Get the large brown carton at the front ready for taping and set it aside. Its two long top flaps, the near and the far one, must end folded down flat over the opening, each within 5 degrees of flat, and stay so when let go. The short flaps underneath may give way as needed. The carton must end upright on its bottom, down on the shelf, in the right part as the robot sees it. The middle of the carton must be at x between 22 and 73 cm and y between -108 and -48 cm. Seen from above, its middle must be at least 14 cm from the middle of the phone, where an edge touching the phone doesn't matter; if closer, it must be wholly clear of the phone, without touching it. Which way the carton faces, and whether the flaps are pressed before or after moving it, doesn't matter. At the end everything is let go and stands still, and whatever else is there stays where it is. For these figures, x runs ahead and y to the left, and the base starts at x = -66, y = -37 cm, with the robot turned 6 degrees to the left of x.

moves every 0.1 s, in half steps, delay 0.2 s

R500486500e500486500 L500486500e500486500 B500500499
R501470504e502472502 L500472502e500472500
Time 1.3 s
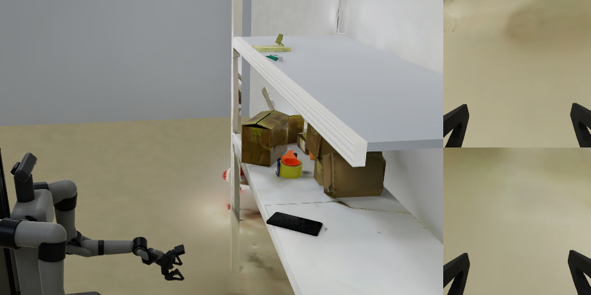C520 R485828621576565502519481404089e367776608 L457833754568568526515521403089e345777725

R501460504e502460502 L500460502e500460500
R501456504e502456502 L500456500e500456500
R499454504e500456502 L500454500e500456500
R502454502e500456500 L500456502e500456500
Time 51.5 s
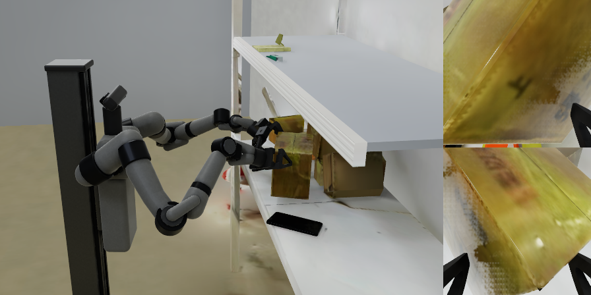C520 R553666664575543550565464433089e465677587 L557669708575547454434557451089e444675761

R490494516 L492496480498506500500
R490494516 L492496480500506500500
R490492516 L492496480500506500500
R490492516 L492496480498506500500
R490492516 L492496480498506500500
R490494516 L492496480500506500500
R490494516 L492496480500506500500
R490492516 L492496480498506500500
R490492516 L492496480498506500500
R494492490 L493496454500506500500
R495492466 L495496428500506500500
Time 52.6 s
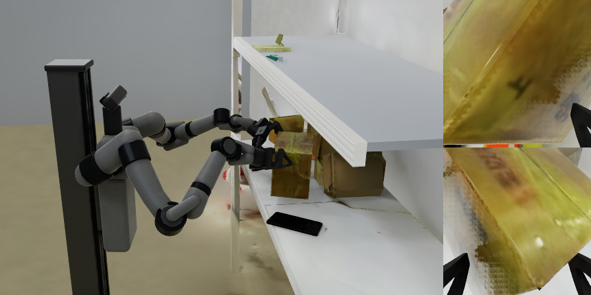C520 R552666664575543550565464433089e465677586 L557669708575547454434557451090e444675761

R499494446 L496490408498508500500
R495498446502494502500 L500480408498506496500
R495498446502494502500 L502478408498506496500
R495498446502494502500 L502480408498506498500
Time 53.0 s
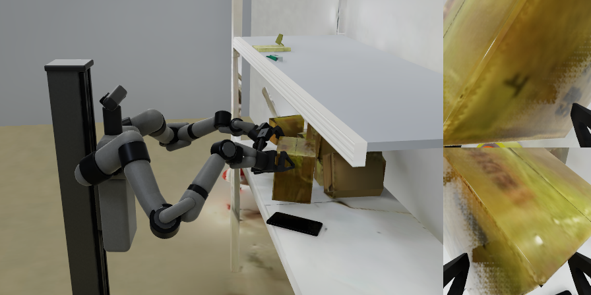C520 R554665653576542550564464432089e461676580 L557671697574549454433556452090e449674758

R493498448502492502500 L502482410498504498500
R493500448502492500500e461474457 L504482410498504496500
R495500448502494500500e461474459 L504484410498506496500e543488459
R497502446502494502500 L502484408496506498500e543486455
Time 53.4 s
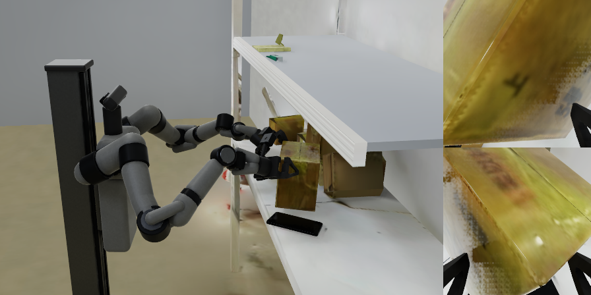C520 R555665639576542550564464432089e454674572 L559670682574549454433557452090e457674751

R501500442502494502500 L502484404496508500500
R501502442502496502500 L504484404496508500500
R499502444 L504486406498508498500
R499502446502498502500 L504486406498508498500
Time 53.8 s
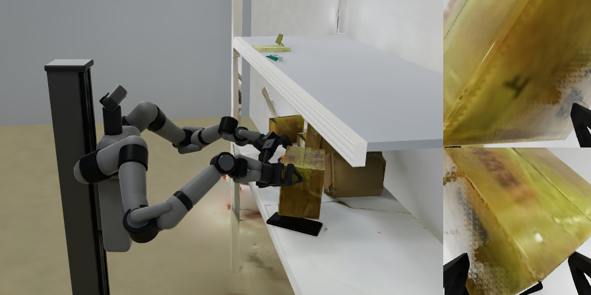C520 R556665624576542550565464433089e447670565 L561670668574548453433557452090e465672743

R501502444 L504488406498510498500
R503502444502498502500 L504486404498510498500
R503500444502500502500 L504486404498510498500
R503500442 L504484404498508498500
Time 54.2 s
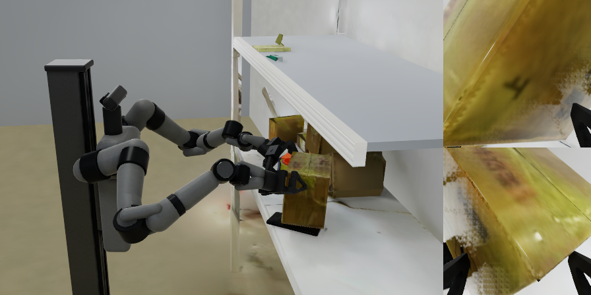C520 R557665610576542549564464432089e442668561 L564670654573548452432557453090e471671733

R503498442502498500500 L504484404498508498500
R505498442502500500500 L504486402498510498500
R505498442 L504486402498510498500
R505498442502500500500 L504486402498510496500
